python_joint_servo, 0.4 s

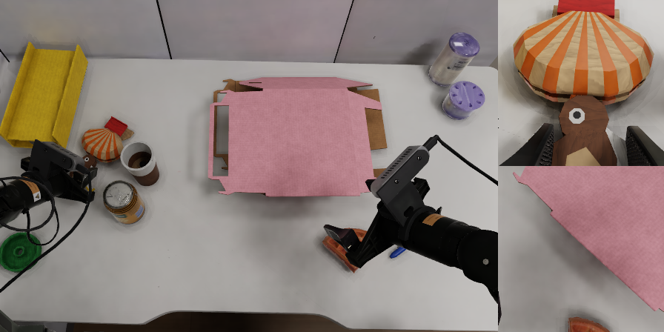R joints 16 56 -30 37 33 -53, 225 -163 215, 49 51 -71, 72 -69 0, 96. L joints 27 118 -39 73 -43 -25, 370 341 34, 64 -38 -67, -48 -88 5, 40. Camera 10 5 863, 40 -1 -91, 0 -100 1
right.servo_j([0.272, 0.971, -0.529, 0.646, 0.574, -0.928])
right.gripper.move(0.096)
left.servo_j([0.464, 2.055, -0.684, 1.276, -0.745, -0.440])
left.gripper.move(0.040)

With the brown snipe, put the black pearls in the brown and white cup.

left.servo_j([0.463, 2.101, -0.684, 1.211, -0.789, -0.350])
left.gripper.move(0.033)
